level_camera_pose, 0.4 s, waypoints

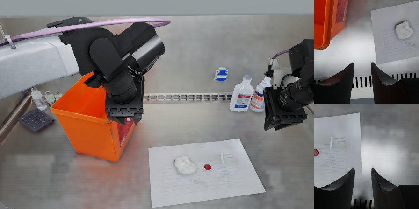R 324 424 429, -4 87 50, 100 1 5, 27. L -67 355 380, 6 85 53, 100 -4 -6, 27. Camera 593, 0 63 78, 100 0 0
R581606357496587550600501505027 L483589345506585553600496494027

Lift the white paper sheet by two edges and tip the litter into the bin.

R576623357496583555600501506026 L493624347493582556600503508026
